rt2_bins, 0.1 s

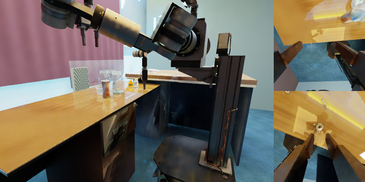R 376 -94 32, 0 0 -100, 48 -88 0, 24. L 422 452 362, 1 1 -100, -5 -100 -2, 74. Camera -160 1014 290, 47 -85 -23, -88 -48 0

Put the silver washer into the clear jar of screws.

0 128 128 126 128 128 128 174 128 128 128 128 128 128 0
